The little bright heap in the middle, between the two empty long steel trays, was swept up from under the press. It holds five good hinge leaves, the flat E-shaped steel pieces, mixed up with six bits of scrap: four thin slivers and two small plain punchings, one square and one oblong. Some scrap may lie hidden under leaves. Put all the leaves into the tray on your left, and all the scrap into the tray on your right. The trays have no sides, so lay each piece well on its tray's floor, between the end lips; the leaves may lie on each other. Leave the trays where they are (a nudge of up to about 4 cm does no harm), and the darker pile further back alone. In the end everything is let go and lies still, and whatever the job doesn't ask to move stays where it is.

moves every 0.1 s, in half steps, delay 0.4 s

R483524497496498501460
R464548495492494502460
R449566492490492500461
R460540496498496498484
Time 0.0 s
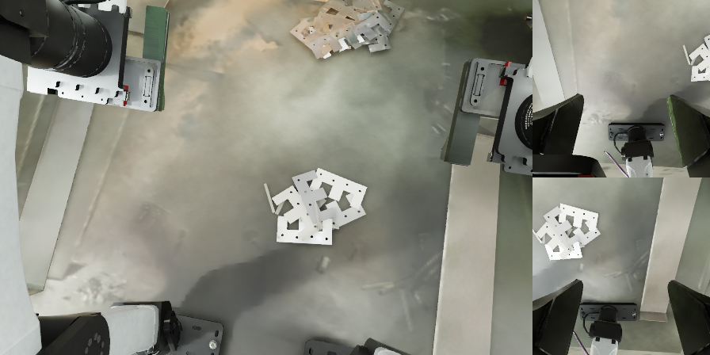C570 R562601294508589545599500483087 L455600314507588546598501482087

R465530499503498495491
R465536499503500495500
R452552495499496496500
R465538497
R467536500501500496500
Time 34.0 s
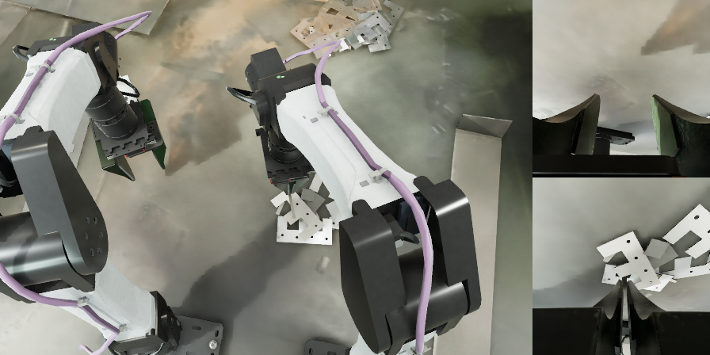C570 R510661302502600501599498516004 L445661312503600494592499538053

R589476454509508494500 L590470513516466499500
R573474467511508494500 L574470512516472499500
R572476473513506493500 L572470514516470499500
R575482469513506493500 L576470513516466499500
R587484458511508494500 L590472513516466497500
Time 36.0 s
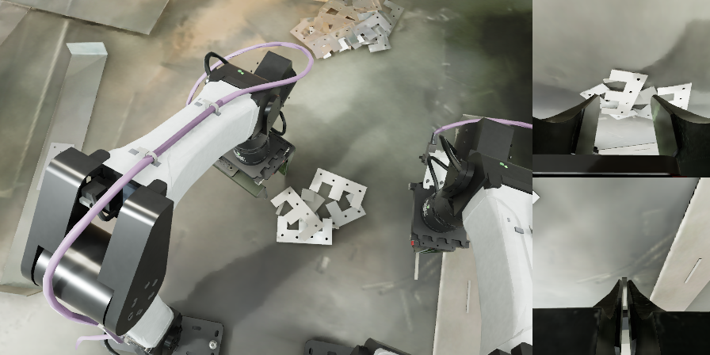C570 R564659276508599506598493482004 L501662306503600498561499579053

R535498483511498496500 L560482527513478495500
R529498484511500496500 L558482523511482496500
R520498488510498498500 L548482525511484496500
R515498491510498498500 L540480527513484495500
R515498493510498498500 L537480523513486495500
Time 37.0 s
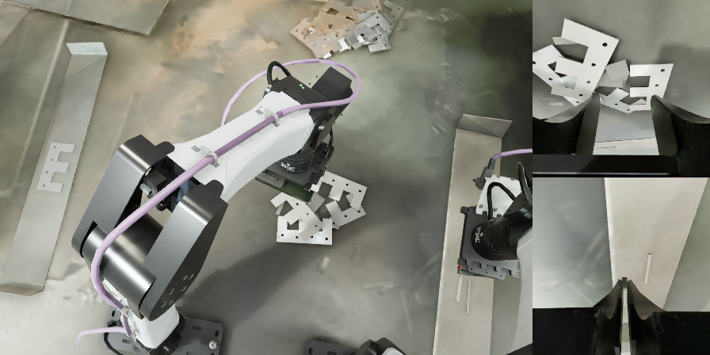C570 R581662268513599509596490474004 L519665305504600500545499589053

R496498499506498501500 L523476522514494497500
R496498499 L521476522514496497500
R496498499 L519476525513496495500
R495498497 L519474525511496496500
R495498497 L516478521511496496500
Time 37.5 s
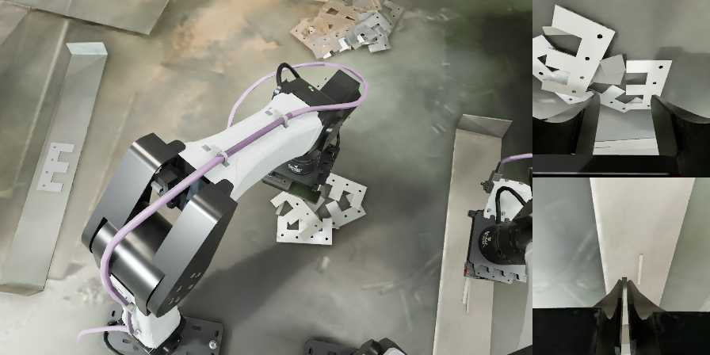C570 R584662267513599510596490473004 L521666305504600500542499591053

R496494499 L511484512508498498500
R498492502 L503492504
R501492504 L500494502
R500496502 L500494502
L500494500
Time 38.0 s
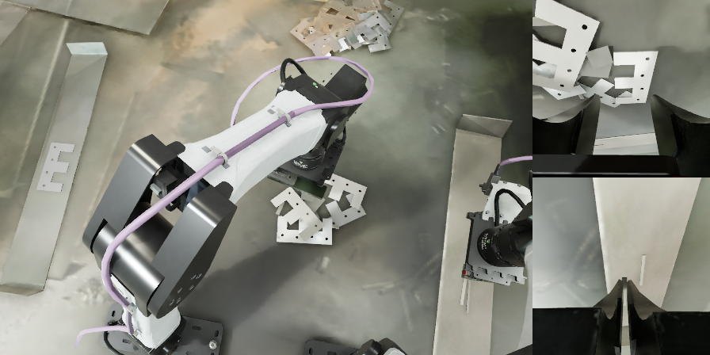C570 R583663266511599511596492473004 L524664308505600504541494591053

L500494500
L500496500
L500496500
hold
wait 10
R501506506495500503500 L503506504496500503492
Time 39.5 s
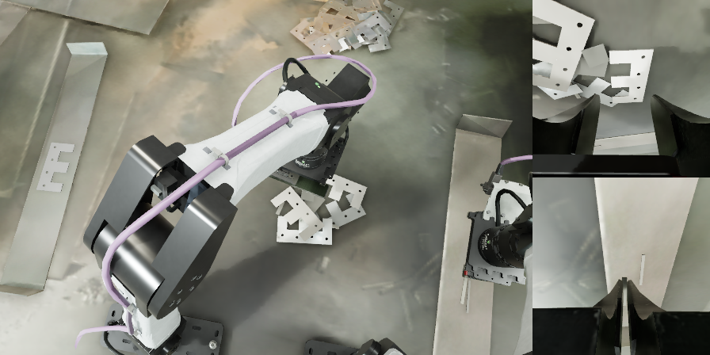C570 R583662267512598513596491473004 L524663308505600505540493591053

R500512510489500508500 L508514511495500503492
R499532516486500513500 L509538515491502506495
R502542520484500513500 L506568511486502511500
R504534522490502510500 L498578500484502513500
R513528524491502508500 L500572498486502511500
R520522527493502505500 L503556504489502508500
R520520527493502505500 L504546507491502506500
R512512518495502503500 L500542502493502505500
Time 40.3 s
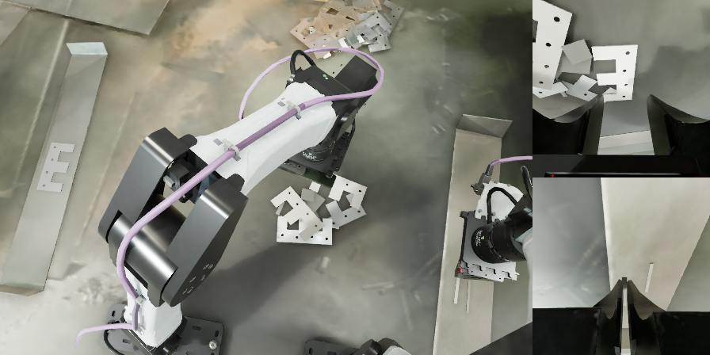C570 R582667267505600506597496475004 L527665312505600505540493591045

R507504515 L495536495493502505500
R507500513 L495532495493502505500
R506500511 L495532495493502505500
R508508511495502503500 L493532495493502505500
R509514513493502505500 L493532495493502505500
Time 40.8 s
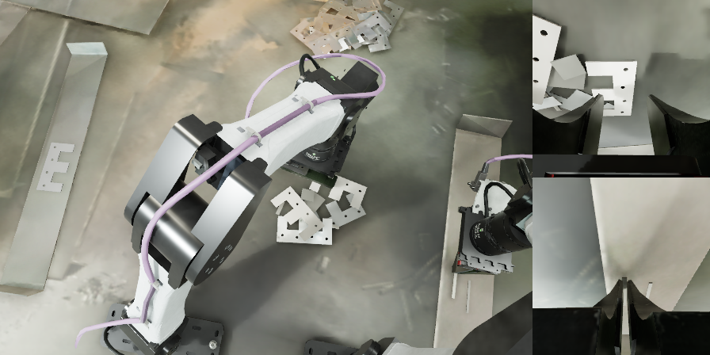C570 R584672269502600502597499475004 L528670313502600502541497591045

R505514507493502505500 L493528495493502505500
R500508502495500503514 L497524496495502503500
R500502502496500503513 L500518498
R501502504496500501510 L502516500496500503500
L502516502
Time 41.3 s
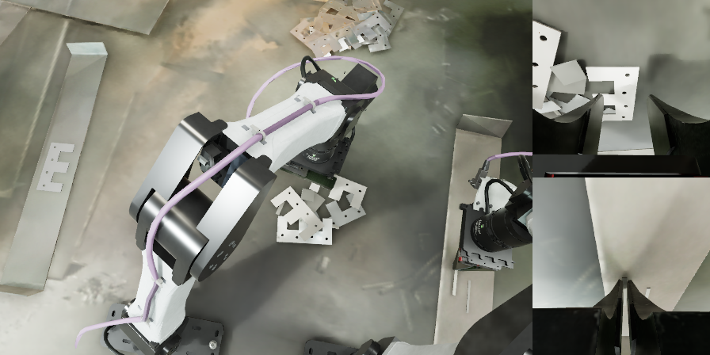C570 R585673271501600501597499474004 L528672312501600501541499591045

L502516502
L498516498
L498516498
R499500496 L498516498
R497500495 L500516498
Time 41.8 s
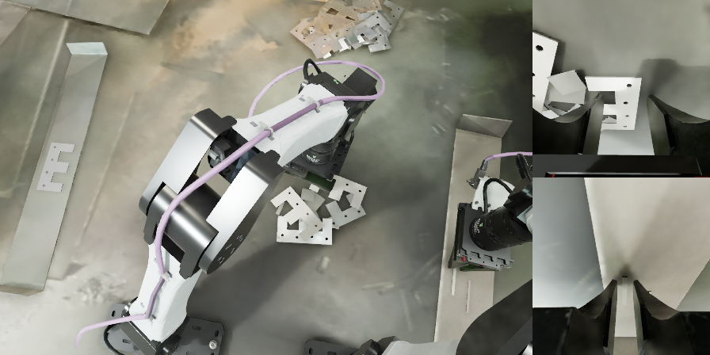C570 R585673271500600501597500475016 L528675312499600499542501591045

R497498495 L500516498
R497498495 L500514498
R497498495 L498514498
R497500495 L498514498
R497500496 L498514498
L497514496
L499514496
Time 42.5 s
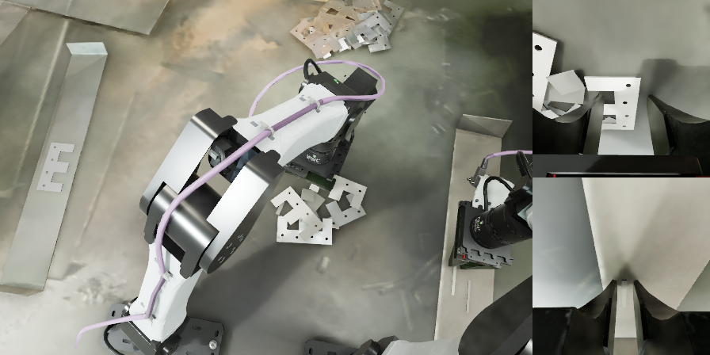C570 R585674272500600500597500474016 L528675312499600499542501591044

L497514496
L498514498
L498514498496500503460
L497514496496500503460
L494514491496500503473
L492514489496500503478
L492514489495500503478
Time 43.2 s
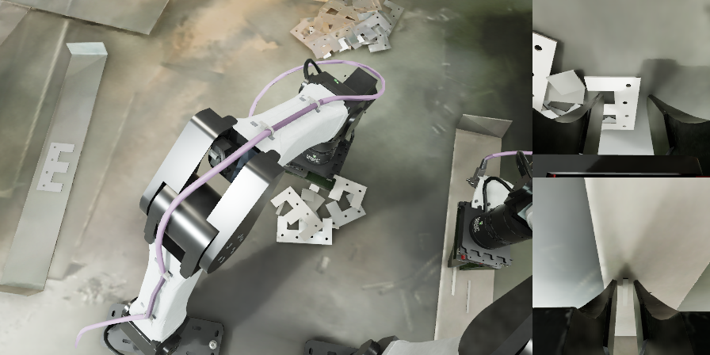C570 R584674272499600500597500474016 L528675313500600499542501591036

L492514489495500503478
L492514489
L492514489
L492514489
L492514489
L492514489
L492514489
L492514489
L492514489
R500488500 L492504491
R500478500 L495494495
R498456500500512500500 L495480495
R497436507502524500500 L493466493
R484424513502536500500 L472436491498510502490
R470420514502542500500 L453408489500520502490
R458432514502540500500 L428402486502526502490
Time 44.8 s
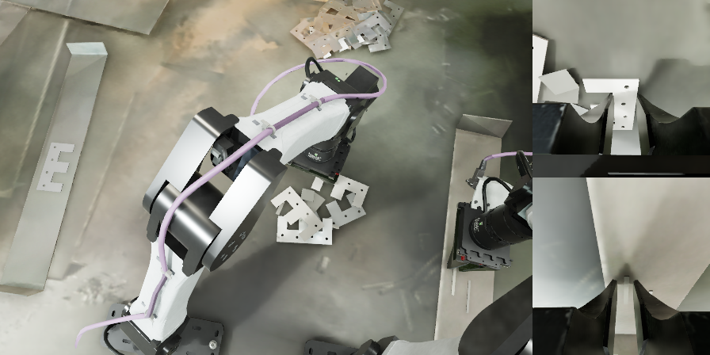C570 R584673271499600498597501474016 L529675313499600499542501591023

R454446513500538500500 L412396489506526499490
R454456513500536500500 L404402487507528496490
R467466511502528500500 L420430479504522501490
R470468512504528499527 L420450475503524504490
R469470516505530497527 L415458474505526503490
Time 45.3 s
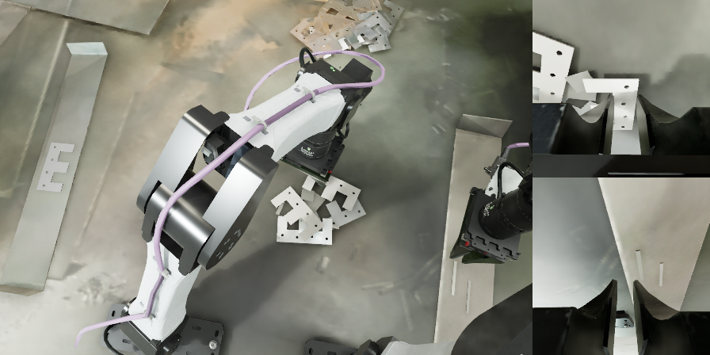C570 R580663274498600498590501456016 L523670313497600496549505587023

R462468522505532497516 L401456473504528501490
R469472518505524497500 L420452485508522500490
R469474518506526499500 L424452489510524500490
R467476519506528499500 L421460483510528500490
R460474522506532499500 L405464476508530500490
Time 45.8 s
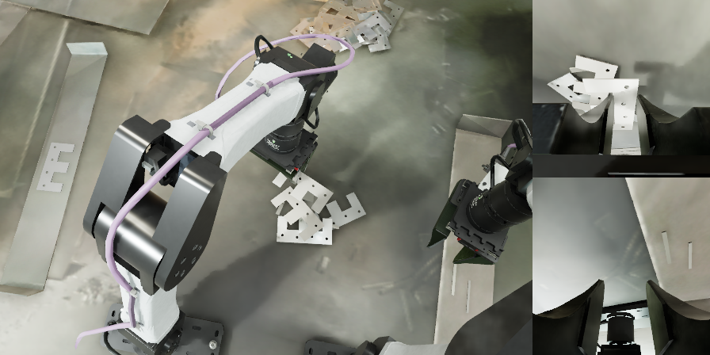C570 R573660276497600495581500442043 L509663310496600495560506580023

R467474519508526498500 L422464487510522500490
R467476519506528499500 L425464491512524500490
R463480520506530499500 L424468489512528500490
R456480523506530501500 L411472483510530500490
R465480517506524501500 L427472492512522500490
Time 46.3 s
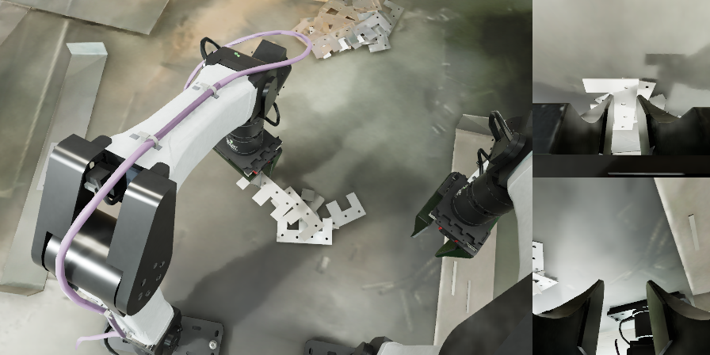C570 R566659279497600494572498431043 L493661308496600495569506572023

R464482515506526501500 L429472494514526499490
R460482516504530501500 L425476491515528501490
R453484520504532501500 L410476489515530501490
R462484514505526503500 L429476494515524501490
R462486514505528503500 L430478496515526501490
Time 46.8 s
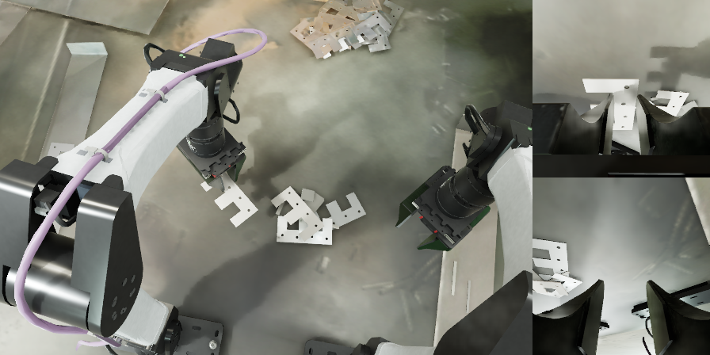C570 R560658282498600494561497421043 L479659305495600495578507563023

R458486514505530503500 L425480493515530501490
R451486518505532503500 L410482489515530503490
R460486512505524503500 L429480494515524503490
R460488512505528503500 L431480493515528503490
R458490513505530503500 L425484494515530503490
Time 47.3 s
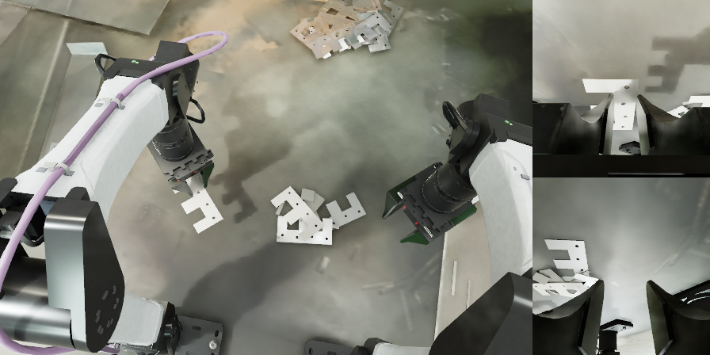C570 R554658285498600494549496413043 L465659303496600496585506552023

R450490514503532505500 L410486489515530503490
R459490510503526505500 L429484494515524505490
R459492510503528505500 L432484495515528505490
R456494513503530505500 L427484494515530505490
R448496514504532507500 L411486491515532505490
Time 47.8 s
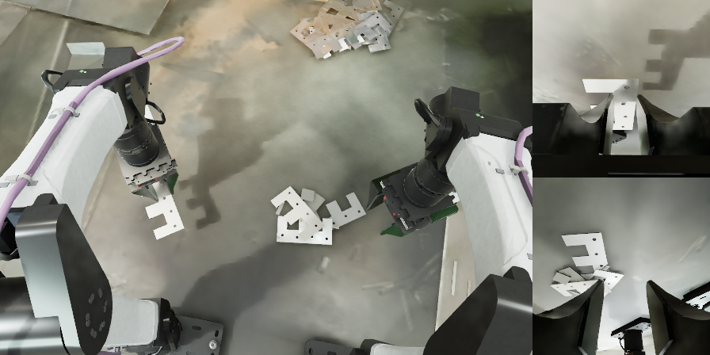C570 R547658288499600494536495407043 L450659301496600497591505541023

R457496511504526507500 L431484493515524505490
R458496513504526507500 L434486495513528505490
R454500515502528508500 L430490496513530505490
R447502519502532508500 L413492493513532505490
R458502514502526508500 L432492497513524505490
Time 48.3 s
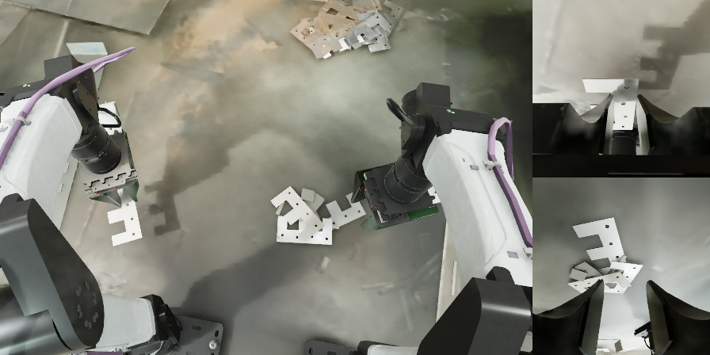C570 R540658291499600494522494403043 L435660298496600498595505529023

R458504516502528508500 L433494499511528506490
R457508521502530508500 L427498502509530506490
R449510522502530508500 L416500500509530506490
R457510521502526508500 L428496506511524506490
R464510522504524507500 L436490515514524507490
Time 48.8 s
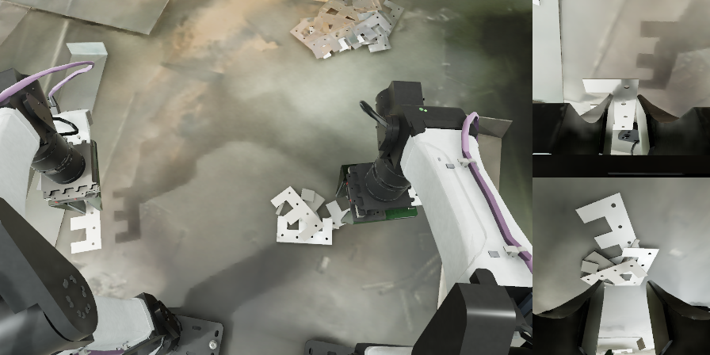C570 R533658293499600494507494400043 L421660295494600501598506517023

R468508523504522507500 L445490519516524507490
R468508523504520507500 L446490517516520507490
R469508520504518509500 L450490516513516505490
R473506520504516509500 L456488517513514505490
R477504519504512509500 L463486520513512505490
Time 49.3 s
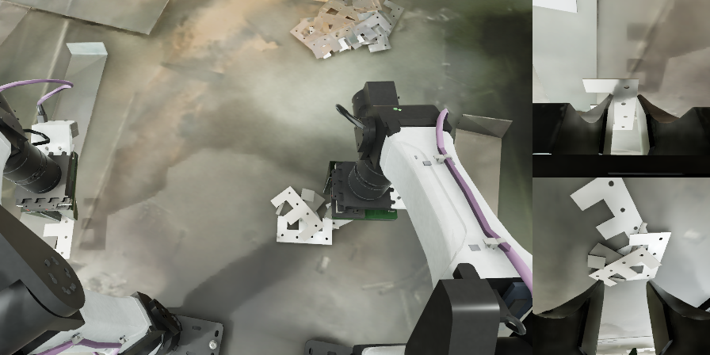C570 R527659295499600493494493400043 L409663292494600500600506503023

R477504517504510509500 L469486516513510505490
R477504517504510509500 L471486516513508505490
R477502517504508509500 L469486516513508505490
R477504517504508509500 L469486516514506507490
R481502516504506509500 L473484518514506507490
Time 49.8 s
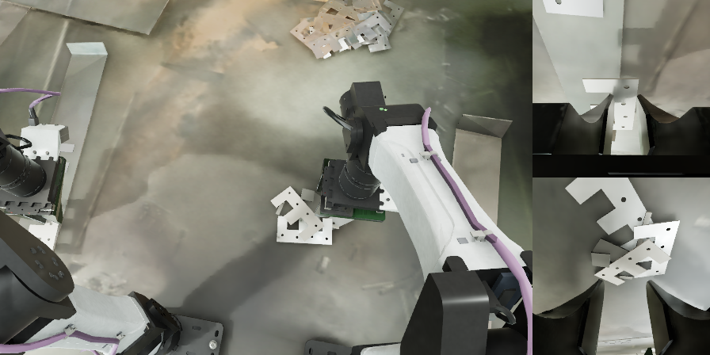C570 R524661296498600492485492401043 L402664291495600501600506495023

R483500516506504509500 L479484518513504505490
R484498513506504509500 L484482520511502506490
R484498513506502509500 L485482519511500506490
R484498513504502509500 L487482517511500506490
R486498511504500509500 L487482517511500506490
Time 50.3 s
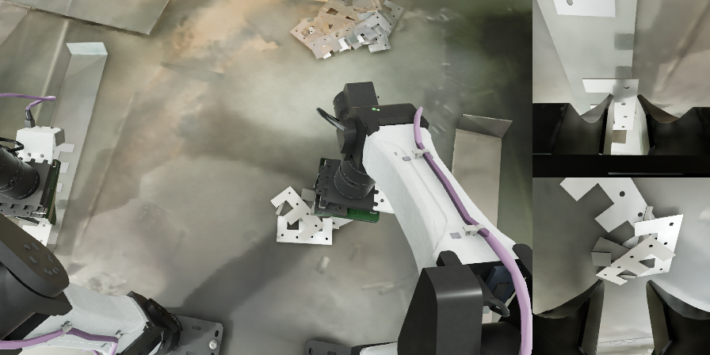C570 R522661297498600492481492402043 L399665291494600502599506491023

R488498511504500507500 L489482516511500506490
R491500508 L490484512509500504490
R495500505 L493486507507500503490
L497486505
L498488502
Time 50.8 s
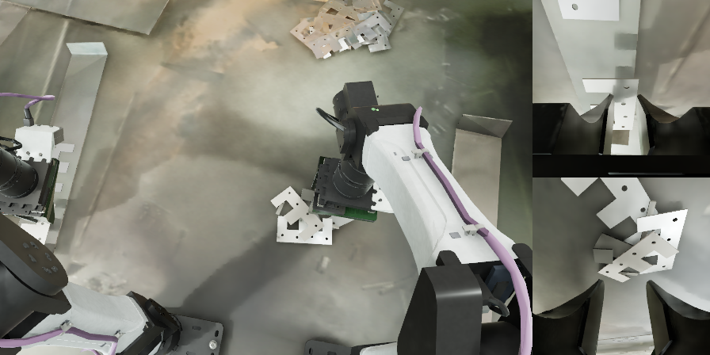C570 R521661297496600493480492402043 L398665292494600504599506491023

L500490500
L500494500
hold
hold
hold
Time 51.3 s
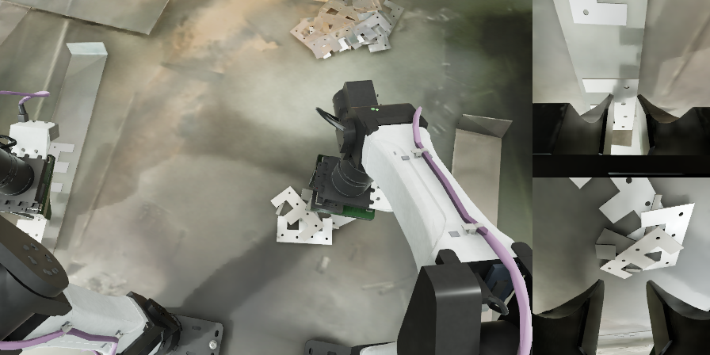C570 R520661298494600494480493402043 L397664293493599507599508491023

R501506506498502500500 L497506505495500497490
R498514513496504503500 L492512510493500495490
R498534519496504503500 L490530512490500492490
R496542523497506505500 L497556505483500485490
R498534521499506504500 L507560495482500483490
R500530520498504502500 L505558497483500485490
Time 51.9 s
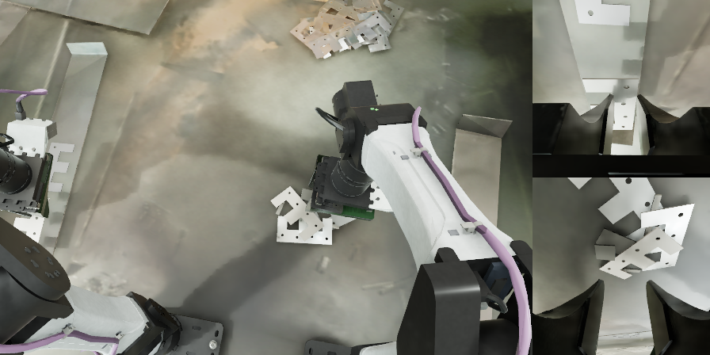C570 R520662298494600493480492402043 L396662295491599509599510491023

R500526520496504501500 L502548500485500489490
R502522520 L500546502487500488490
R503510516 L507540495488500490490
R504500511 L511532492490500490490
R504496507 L511524492490500492490
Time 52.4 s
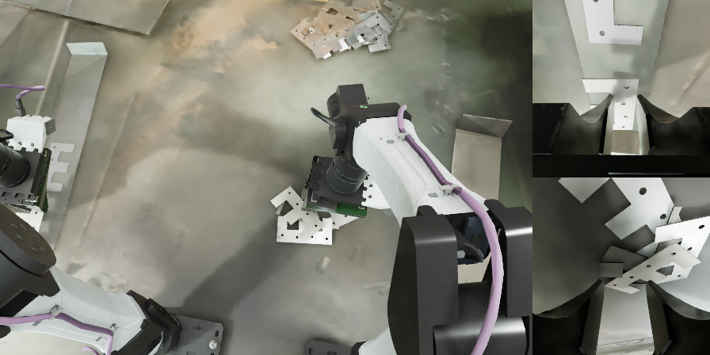C570 R519669300492599489480488403043 L394666297494600506599506491023

R504496507 L511526492490500492490
R503496505 L511532492488500490490
R503496505 L512540489487500488490
R501496504 L512536489488500490490
R501504504498500500500 L511524492490500492514
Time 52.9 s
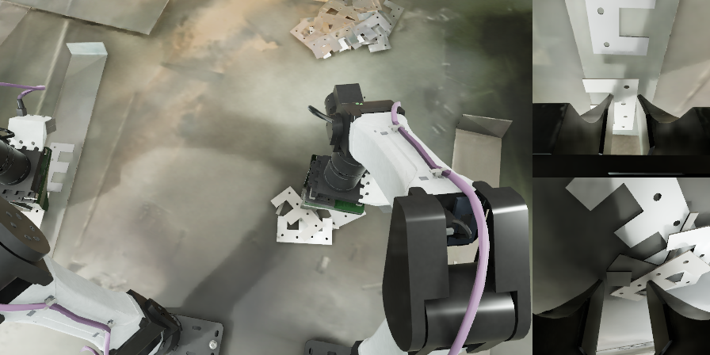C570 R519672302493599487480486403043 L393669299495600504599505491023

R501510504496500501500 L509516492493500493513
R502516502494500499500 L509516492493500495511
R502520498492500500500 L512518489493500493500
R504514497494500499500 L512518489493500493500
R504510497 L512516489493500493500
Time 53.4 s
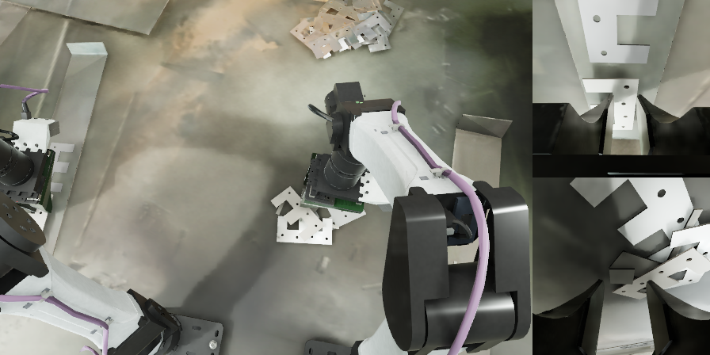C570 R519672303492599488479487403043 L393672298498600502600502491029

R504510497 L511510492495500495500
R504510497 L509504492
R504510497 L507502493
R504510497 L507502495
R504510497 L507502495
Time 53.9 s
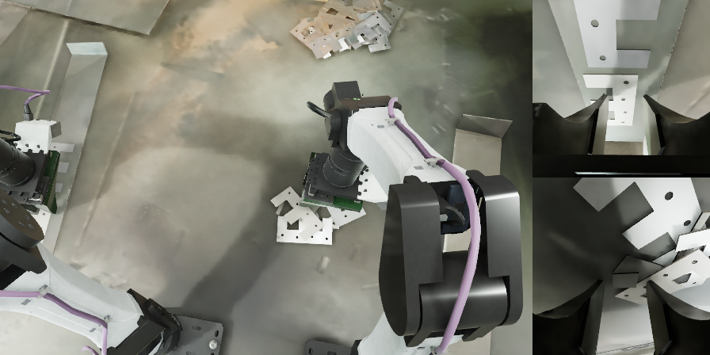C570 R519673304492599486479484404043 L393673298499600500600501491035

R504510497 L505502495
R504510497 L503502495
R504510497 L504502497
R504510497 L504502497
R504510497 L504502497
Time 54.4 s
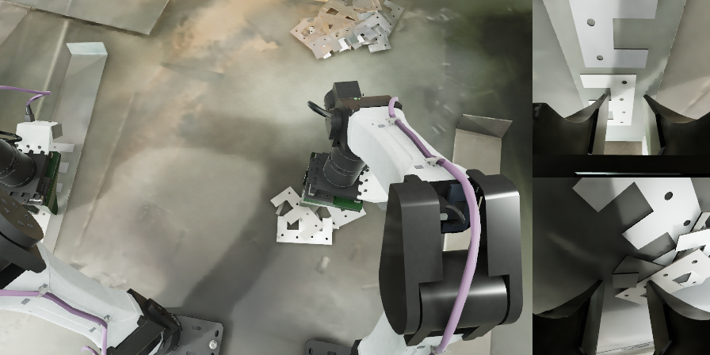C570 R519673304492599485479484404043 L393673298500600499600500491035

R504510497
R504510497
R504510497
R504510497
R504510497498498498494
R504510497498498498494
R504510497498498498489
R504510501500498498489
R505510503502498498489
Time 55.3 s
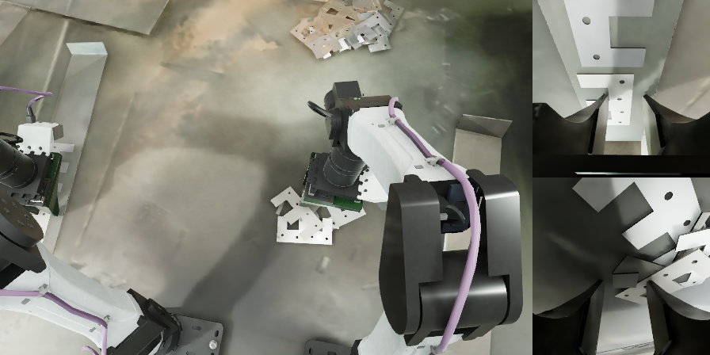C570 R519673304492599485479484404043 L394674297501600499600499491035

R504510507504498497489
R504510511505498497489
R505510513505498497489
R505510513507498496489
R505510513507498496494
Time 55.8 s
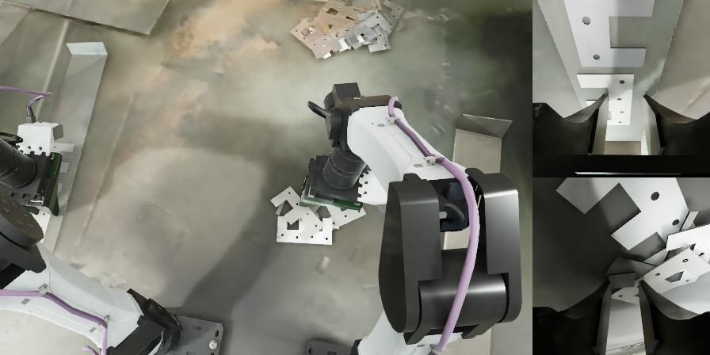C570 R518673302490598482479480404026 L394674297501600499600499491035

R505510513507498496494
R505510513507498496494
R505510513507498496504
R505510513507498496500
R505510513507498496500
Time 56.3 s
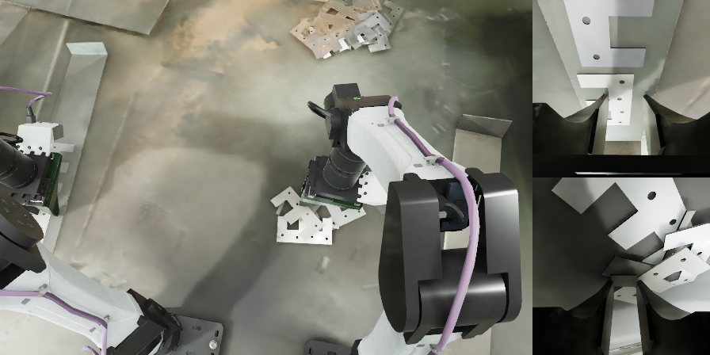C570 R518673301490598481479479404023 L394674297501600499600499491035

R505510513507498496500
R505510513507498496500
R505510513507498496500
R505510513507498496500
R505498513507498496500 L500486500
R505484513507498496500 L500472500
R514454509509498494500 L516442499500492500500
R523424504513500491500 L535414499502486498500
R546416485512500489500 L555406499504482499500
R568414464510500488500 L567410511509480502500
R580424453505498485500 L578424511509480504500
R586448440501494484500 L588448503504478501500
R586466432499492484500 L591462496502476498500
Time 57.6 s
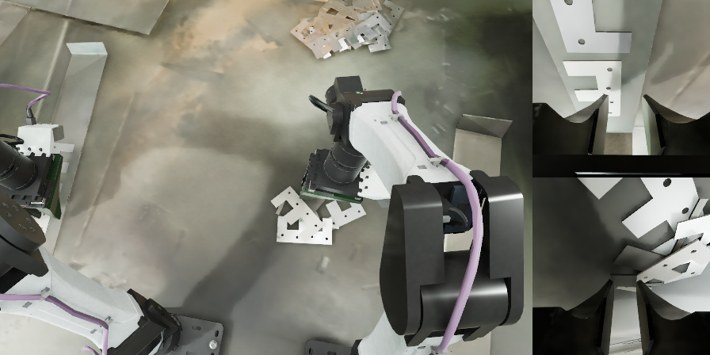C570 R519669304490598486478484404023 L397670295504600496600496494035

R589476425499490484500 L589468498504476497500
R591482423499490484500 L588470501506474499537
R589486425499488484500 L590472502506474501537
R588490427499488486500 L591474504506474501522
R586494430499488486500 L589476505506474501500
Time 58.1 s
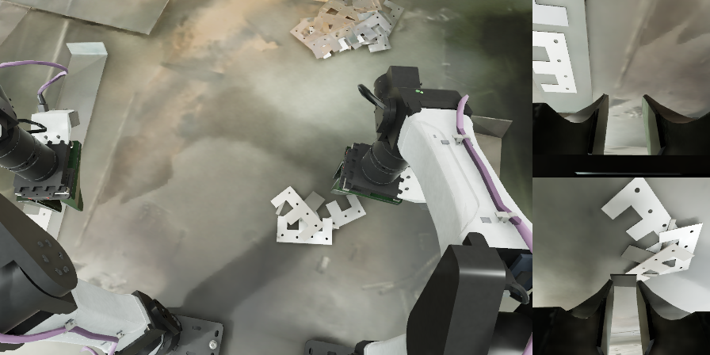C570 R531658303493600495473493404023 L412660296503600499600497502035

R582498433501488485500 L589478505508472500500
R581500437503486483500 L589480505508472500500
R582502443507486482500 L589482505508470498500
R586502448509486482500 L589484509508470498500
R586504450509486482500 L587486509508470498500
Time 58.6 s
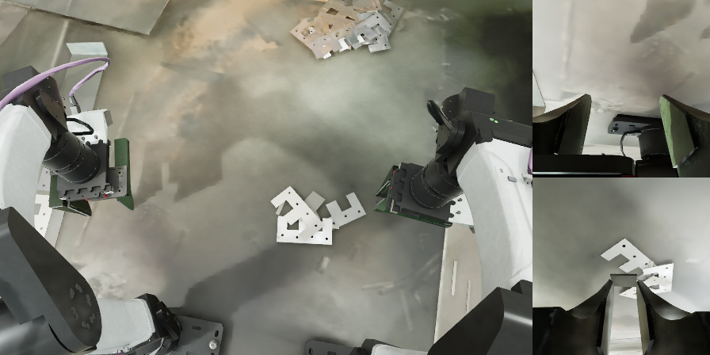C570 R550656293497600498470497405023 L432658294505600500599495513071

R586506452509486482500 L590486511510470498500
R584510453507486482500 L588486513510470500500
R582510453507486482500 L589488517512470500500
R581516455507486482500 L589490519514470497500
R579522456507486482500 L590492521514468497500
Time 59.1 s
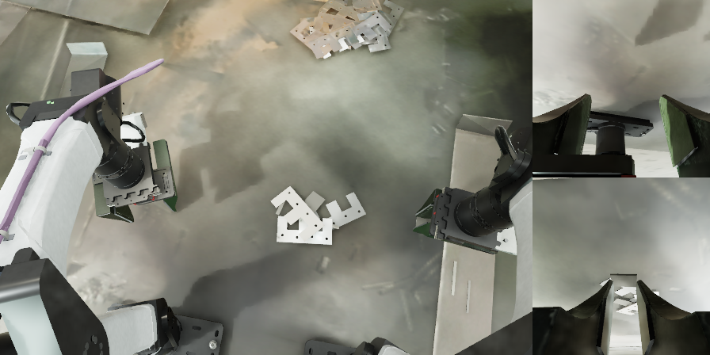C570 R567657284501600502469502405023 L451658292506600500597494524071

R575528457507488484500 L591492527516468497500
R549524470504488489500 L594492530518468496500
R524518485500486492500 L594494532518468496500
R503512495499486494500 L594496530517468495500
R495508497499488496500 L594498532517468495500
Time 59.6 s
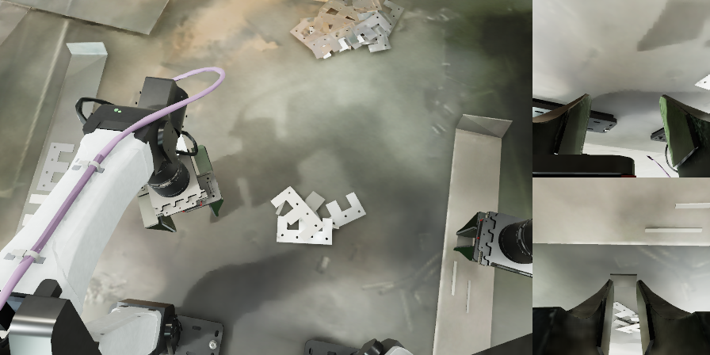C570 R584659277508599508469510405023 L469658289506600499594495534071

R495508495499492496500 L596502534515468495500
R493508495499492496500 L593504535513470495500
R495506495500494498500 L571500541516474497500
L564494546518476496500
R502496500 L561490551520478496500
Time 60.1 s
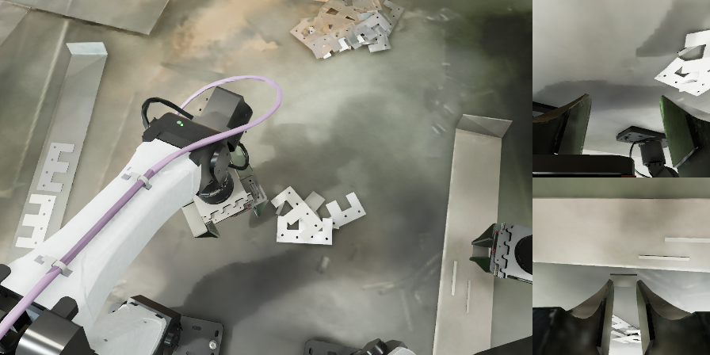C570 R589661274511599509471511405023 L486659287508600502589492545071

R500496500 L561490549519482494500
R500496500 L554490548519484494500
R500494500 L548488547519486494500
R500494500 L546488548520490496500
R500494500 L544486548520492496500
